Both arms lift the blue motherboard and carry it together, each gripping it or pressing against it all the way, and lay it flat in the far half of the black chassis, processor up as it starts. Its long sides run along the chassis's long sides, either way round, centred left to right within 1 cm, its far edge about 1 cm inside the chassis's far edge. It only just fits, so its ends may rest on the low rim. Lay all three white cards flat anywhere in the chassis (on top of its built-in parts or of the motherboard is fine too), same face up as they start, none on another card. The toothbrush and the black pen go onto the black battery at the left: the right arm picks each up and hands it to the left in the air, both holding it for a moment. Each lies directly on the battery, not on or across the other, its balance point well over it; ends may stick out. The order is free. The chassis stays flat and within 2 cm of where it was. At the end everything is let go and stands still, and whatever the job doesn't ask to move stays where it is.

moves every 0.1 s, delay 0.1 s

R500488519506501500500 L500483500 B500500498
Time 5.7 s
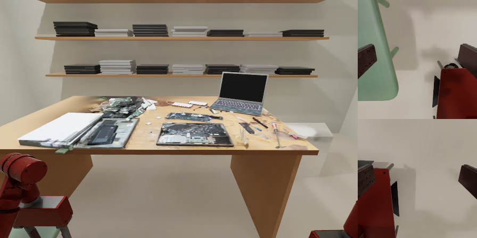C522 R601647317499600500600501503094e630619284 L399643340501600504600499499094e394617297 E500523

R500477537511501500500 L501465501499500500500
R500472542513501500500 L501459503
R499472542513501500500 L502458502
R499468538512501500500e505478518 L502459502499500501500
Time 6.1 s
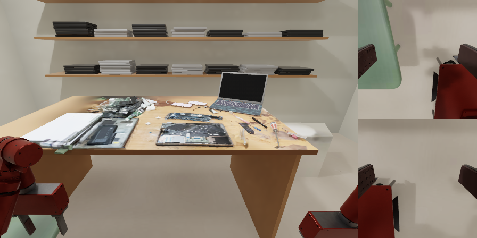C522 R601637332500599516600500501094e630613290 L399630341501600502600499500094e394609304 E500523

R500464533512501500500e505476518 L499459501
R501458521508501500500 L499459501
R500453511505500500500 L500459501500500501500
R499451508505499500500 L500459502
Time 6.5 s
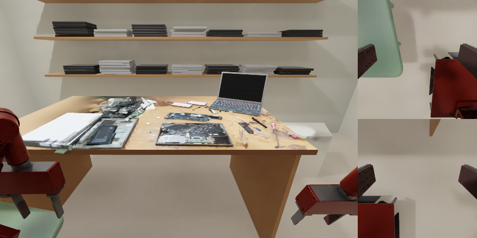C522 R601620344501595531600499500094e630602299 L399613341501600501600499501094e383593311 E500523

R499451508505500501500 L500460502499500501500
R499461505503495499500 L500468502e486463503
R498473501500490496500 L500475502502501500500e483469497
R499474500500488495495 L499475502503501500493
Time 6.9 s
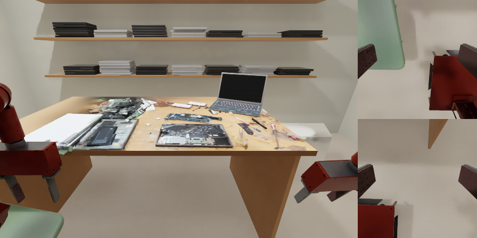C522 R601602347501593538600497506094e623592308 L399599342500600501600500501094e377578314 E500523

R499474500500488496495 L500476502502500501493
R500474500500488496495 L501477502502500501493e485468496
R499474500500488495500 L500477502502500500495e479465494
R499473500500488495500 L499476501502500500494
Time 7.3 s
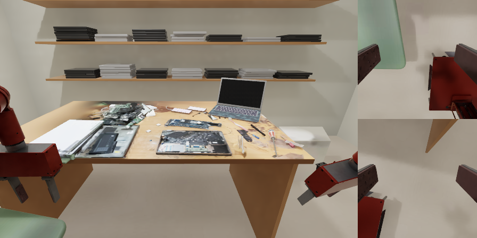C522 R602600346501592538596489524088e622591308 L400599343500600504600500501085e373575312 E500523

R500474501501488496500 L500476502502501500495
R500484500498494497500 L500486501e488475495
R500484499498494497494 L500486501501500501495e486474495
R499477500500489496494 L499480501
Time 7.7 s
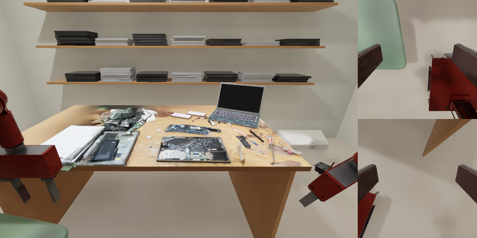C523 R600602341502592539591483537086e620593302 L398603340501600507600499500079e366577307 E500523

R500474500500488495495 L500476502502500500495
R500474500500489495500 L501476502
R500475501501488496500 L501477502502501501494
R500485500499493497500 L500486501501501501495e492478496
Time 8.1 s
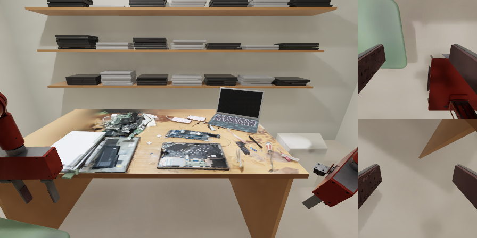C522 R596600347501592540581476553080e616592308 L395602346501600509600499500072e361575311 E500523

R500484499499494497500 L500486500501500500500e491478496
R499477500500489496494 L500480501501500500495
R500474500500488495494e496478501 L501477502502500500495
R500474500500489495495 L500477502502500501494
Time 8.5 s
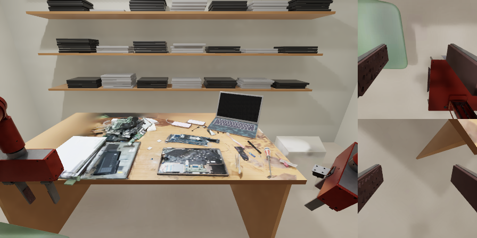C522 R600600347501592540571471564076e621592308 L398604345501599511600499501066e363575307 E500523

R499475501501488496500 L500477502502501501500
R499485500499493498500 L501485501
R500484499498494497500 L501486500
R500478500500489496500 L500481501501500500500
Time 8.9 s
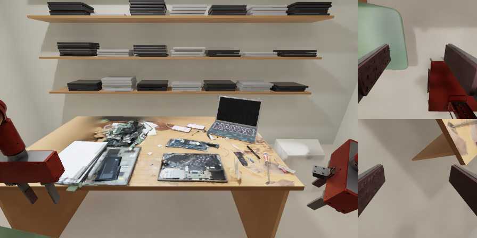C522 R599601349501591542560466573072e619593310 L398607350500599513600500500062e361577311 E500523

R500474500500488495494 L500476502502500500492
R500474500500488495494 L500477502502500500492
R500473500500488495495 L501477502502501500493
R500475501501488496500 L501477502502501501495
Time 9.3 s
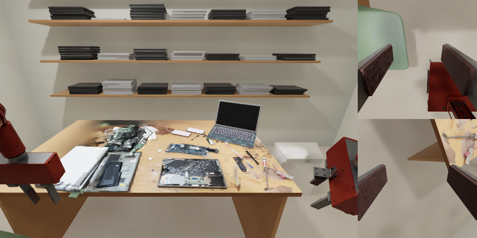C522 R601600347500590543542461582067e621593308 L399608347500599516600499501053e363579306 E500523

R499484500499494498500 L500486501
R499495499 L501495499
L501499499
R500502500
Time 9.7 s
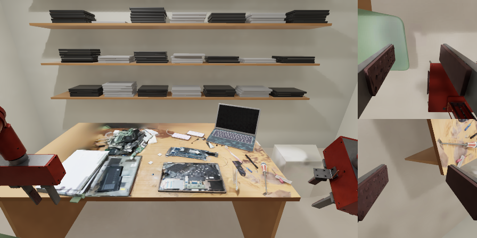C522 R605605347500590543534460585065e625598308 L403614349500598518600500500051e366585307 E500524

R500502500
hold
E500647
E500647
E500601
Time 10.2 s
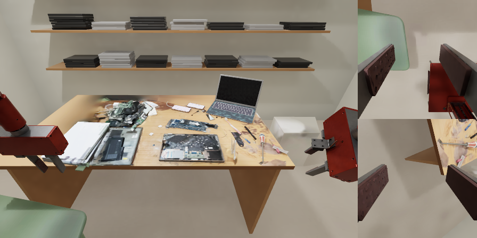C531 R603600344500590543534460585065e623593305 L402609346500598518600500500051e364580304 E500534

E500530
hold
hold
B505500500
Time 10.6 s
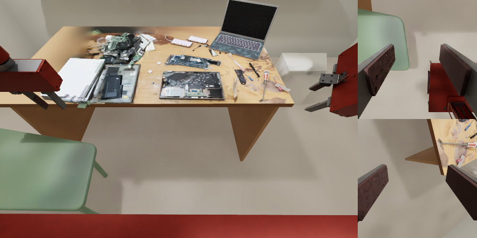C552 R603596340499590543534460585065e623589302 L402605340500598518600500501051e365576298 E500552

B510500500
B515499500
B518499499
B518499499
B518499499
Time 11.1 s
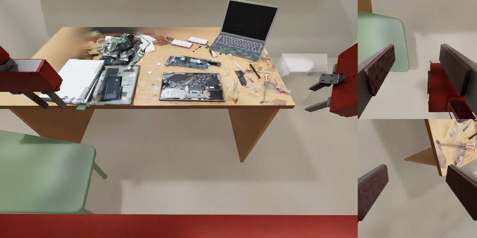C552 R600594343500590543534460585065e620587304 L399603344500598518600500500051e362574302 E500552

B518499500
B518499500
B518499499
B518499499
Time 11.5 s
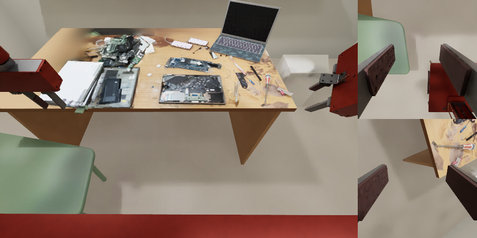C551 R604594343500590543534460585065e624587304 L402603344500598518600500501051e365574302 E500552

B518498499
B518498499
B518498499
B518499499
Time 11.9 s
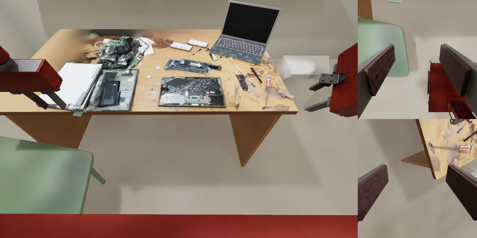C551 R601592346500590543534460585065e621585307 L400602347500598518600500500051e363572305 E500552

B518499499
B518499499
B518499499
B518498499
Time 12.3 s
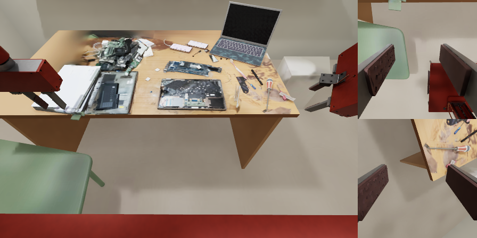C551 R602593343500590543534460585065e621586304 L400602344500598518600500500051e363573302 E500552

B518498500
B518498500
B518499499
B518499499
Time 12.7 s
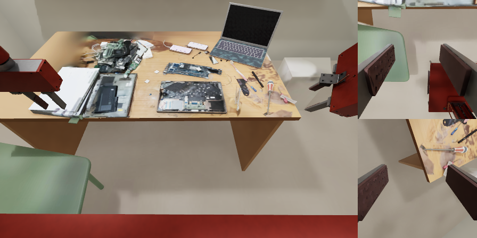C551 R599592342500590543535460585065e619586303 L397602345500598518600500499051e360573303 E500552

B518499499
B518499499
B518498499
B518498499
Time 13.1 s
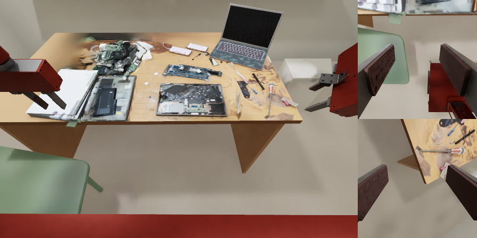C552 R602594344500590543534460585065e621587304 L400603346500598518600500500051e363574304 E500552

B518498499
B518499499
B518499500
B518499500
